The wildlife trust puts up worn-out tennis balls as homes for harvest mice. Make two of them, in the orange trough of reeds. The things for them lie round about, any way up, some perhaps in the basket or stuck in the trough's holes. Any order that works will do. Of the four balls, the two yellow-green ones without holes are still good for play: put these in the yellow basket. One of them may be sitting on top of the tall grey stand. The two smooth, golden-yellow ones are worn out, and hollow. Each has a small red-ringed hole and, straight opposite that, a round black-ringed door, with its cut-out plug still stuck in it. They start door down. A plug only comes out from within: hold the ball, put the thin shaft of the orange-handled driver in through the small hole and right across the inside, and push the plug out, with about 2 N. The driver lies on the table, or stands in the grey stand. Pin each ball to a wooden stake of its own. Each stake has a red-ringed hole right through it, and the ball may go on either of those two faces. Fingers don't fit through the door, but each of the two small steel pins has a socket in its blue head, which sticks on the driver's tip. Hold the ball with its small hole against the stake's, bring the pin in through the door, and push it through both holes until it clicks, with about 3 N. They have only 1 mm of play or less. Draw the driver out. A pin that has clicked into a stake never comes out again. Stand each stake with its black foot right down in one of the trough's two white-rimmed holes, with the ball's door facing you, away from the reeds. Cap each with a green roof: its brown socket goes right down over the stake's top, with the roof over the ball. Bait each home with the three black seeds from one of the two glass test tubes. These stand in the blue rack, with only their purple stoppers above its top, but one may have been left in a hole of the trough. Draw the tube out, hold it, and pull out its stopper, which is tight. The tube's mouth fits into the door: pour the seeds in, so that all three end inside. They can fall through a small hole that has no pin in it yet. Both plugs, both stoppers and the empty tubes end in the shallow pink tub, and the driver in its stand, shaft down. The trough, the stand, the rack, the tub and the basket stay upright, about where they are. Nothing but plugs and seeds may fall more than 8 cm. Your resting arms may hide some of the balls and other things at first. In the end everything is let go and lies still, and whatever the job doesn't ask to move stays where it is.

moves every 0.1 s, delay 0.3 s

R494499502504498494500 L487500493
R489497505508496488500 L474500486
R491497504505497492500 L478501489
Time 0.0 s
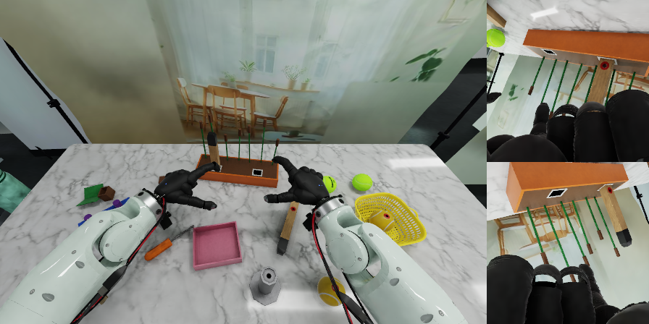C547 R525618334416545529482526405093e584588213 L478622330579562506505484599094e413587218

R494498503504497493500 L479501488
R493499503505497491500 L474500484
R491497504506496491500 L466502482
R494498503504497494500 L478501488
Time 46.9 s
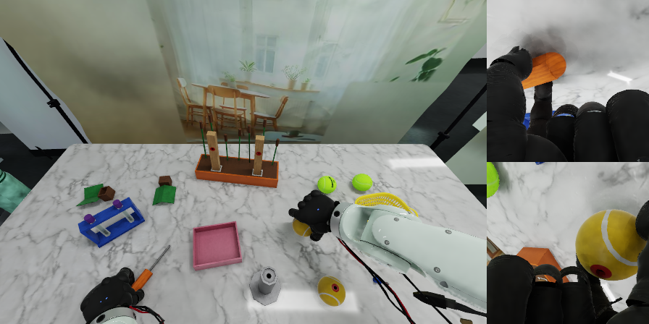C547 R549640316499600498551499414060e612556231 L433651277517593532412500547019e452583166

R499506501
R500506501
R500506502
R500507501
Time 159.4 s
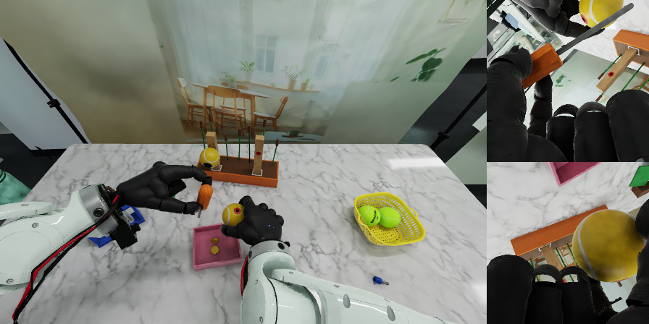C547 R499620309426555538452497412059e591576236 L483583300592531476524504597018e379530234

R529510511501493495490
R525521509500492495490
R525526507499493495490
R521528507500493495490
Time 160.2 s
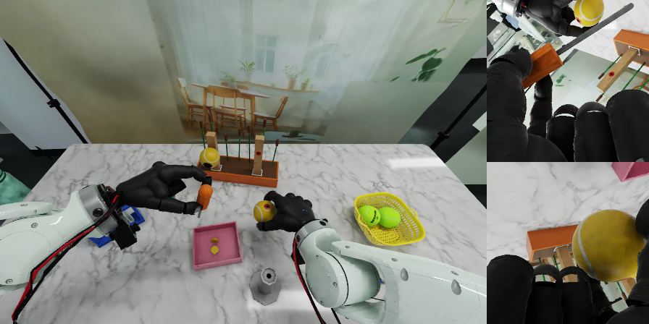C547 R519630315426565519475500403059e606560239 L483583300592531476524504597018e379530234

R506522502499496497490
R503513502500497498490
R501511501
R500511501
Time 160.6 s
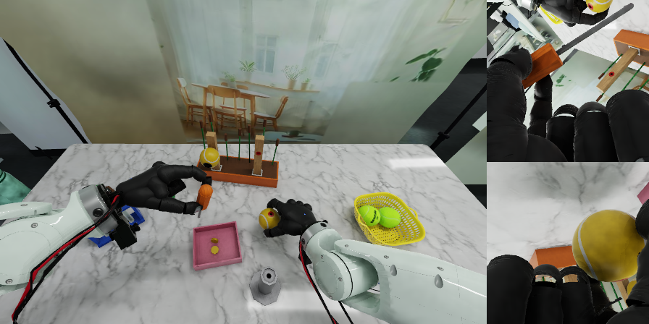C547 R523641316428569511484500401059e604561241 L483583300592531476524504597018e379530234

R500511499
R500510499
R500506500
R500506500
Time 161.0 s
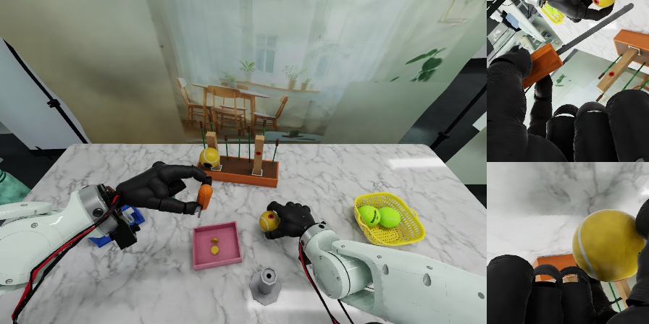C547 R524646317429570510486500401059e602562242 L483583300592531476524504597018e379530234

R500507500
R499508499
R499506499
R499503499500500500530
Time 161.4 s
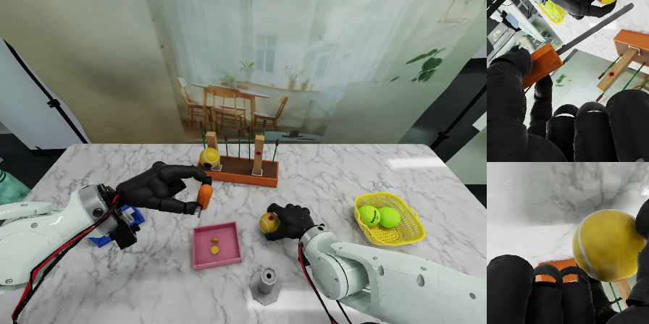C547 R524649317429570510486500401059e601564242 L483583300592531476524504597018e379530234

R500501500500500500530
R500501500500500500522
hold
hold
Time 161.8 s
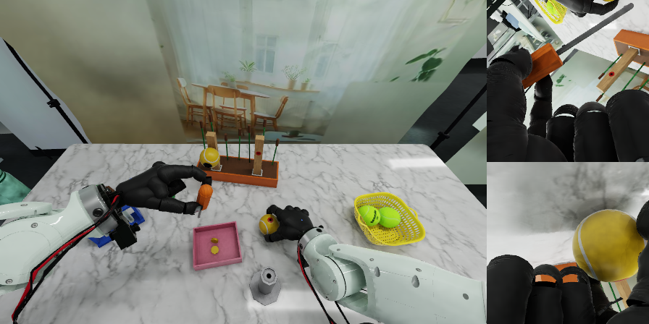C547 R524650317429570510486500401071e600565242 L483583300592531476524504597018e379530234

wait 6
R507487498
R514475497
R523474494500501497500
R527479490500502495500
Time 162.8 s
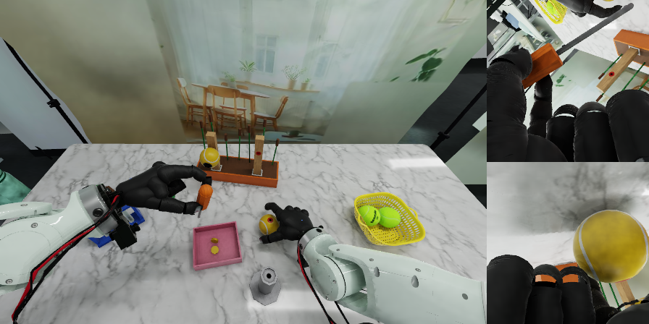C547 R524650317429570510486500401084e601564241 L483583300592531476524504597018e379530234

R529483487499501494500
R530488485498501494488
R531491485499502494488
R531493483499502494500
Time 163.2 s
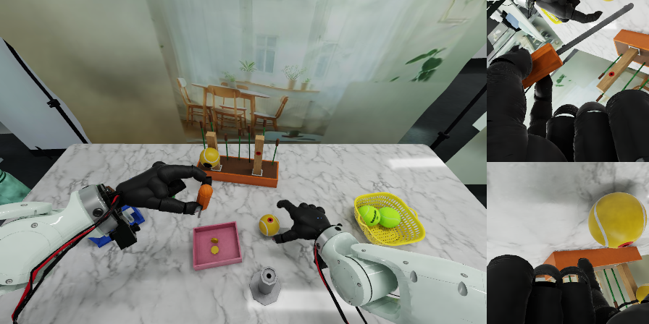C547 R534642313433573511484500401084e609556237 L483583300592531476524504597018e379530234

R518496489499501497500
R519497490499501496487
R526496486499501495486
R533496483499502494495
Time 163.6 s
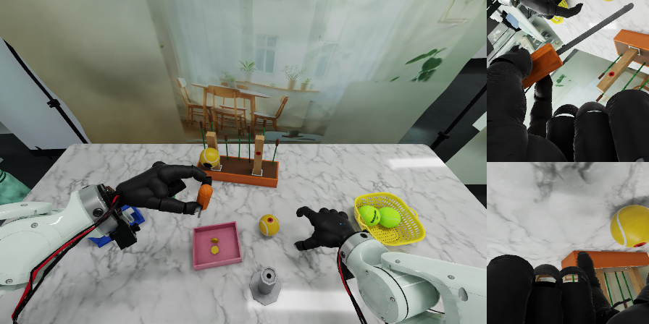C547 R546638307439579511482500402074e616549231 L483583300592531476524504597018e379530234

R519497489499501496500
R519498489499501496487
R526497485499501495486
R533497482498502493500
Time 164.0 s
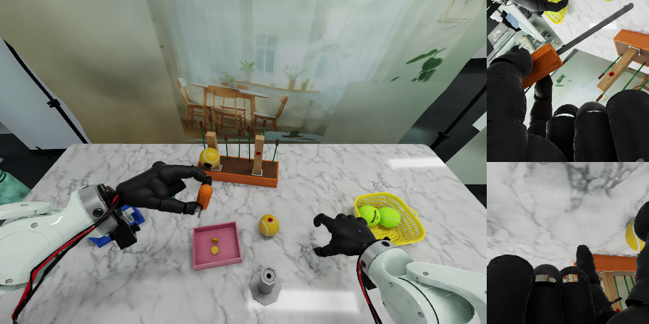C547 R556637302445583511481500402060e620544225 L483583300592531476524504597018e379530234

R519498488499501496500
R519498489499501497488
R526498485499502495488
R533498482498503493500
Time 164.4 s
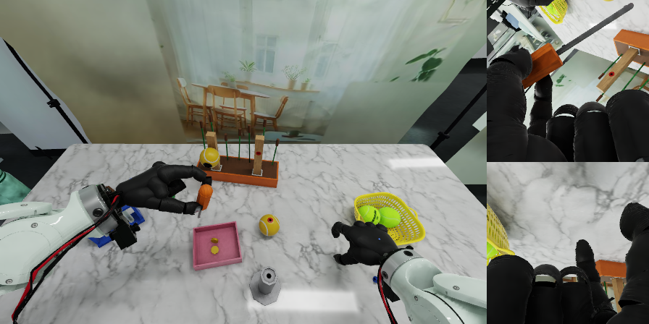C547 R566636297451587510479500402046e622538220 L483583300592531476524504597018e379530234

R518498488499501496500
R519498489499501497500
R525498485499501495500
R528499484499502494500
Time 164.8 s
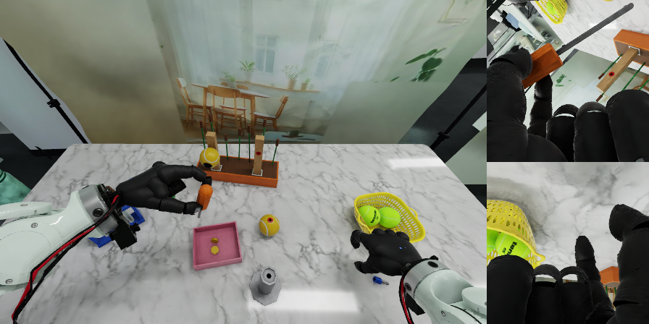C547 R575635291457590510477500403034e624533214 L483583300592531476524504597018e379530234

R519500488499502496500
R515503491499501497500
R513505492
R513505493499501498500
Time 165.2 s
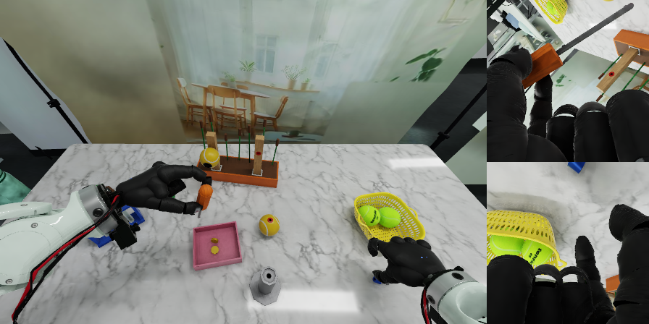C547 R584635286463592510475500403034e625529210 L483583300592531476524504597018e379530234

R511505494
R508504495
R508503495499500498500
R508503496
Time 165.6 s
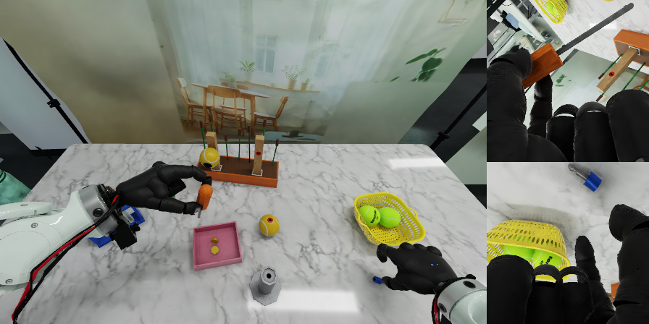C547 R589636283466593509475500403034e625528209 L483583300592531476524504597018e379530234

R507503497
R507503496500501499500
R505502497
R503501498
